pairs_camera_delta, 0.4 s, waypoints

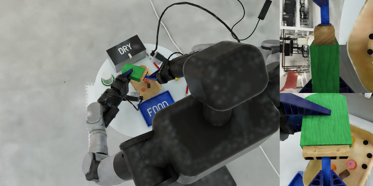R 49 -75 1308, -71 15 68, 38 -74 56, 12. L -36 -99 1334, 54 -67 50, -1 59 81, 24. Camera 1377, 0 -28 -96

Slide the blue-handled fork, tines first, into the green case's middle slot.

R: position x=-7 y=-2 z=+2 rotation rx=+0.0 ry=+0.0 rz=+0.1 grip=-12 | L: grip=-24
